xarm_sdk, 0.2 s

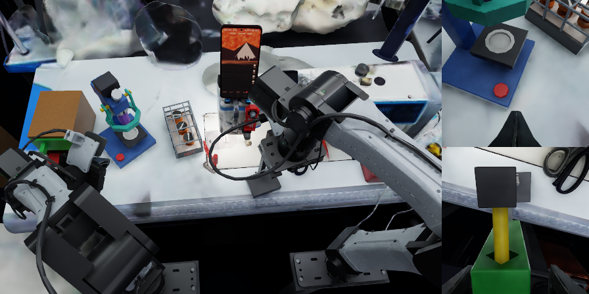R 177 -83 209, 10 2 -99, 27 -96 1, 55. L 258 307 109, 65 -39 -65, -51 -86 0, 0. Camera -105 65 826, 47 -4 -88, -8 -100 0
right.set_servo_cartesian([177.0, -82.5, 209.5, 179.5, -5.9, 15.9])
right.set_gripper_position(479)
left.set_servo_cartesian([257.7, 306.9, 109.4, 179.8, -49.6, -30.6])
left.set_gripper_position(0)

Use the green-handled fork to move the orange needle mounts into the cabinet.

right.set_servo_cartesian([193.4, -75.3, 202.4, 180.2, -4.1, 16.3])
right.set_gripper_position(474)
left.set_servo_cartesian([257.7, 306.9, 109.5, 179.8, -49.7, -30.6])
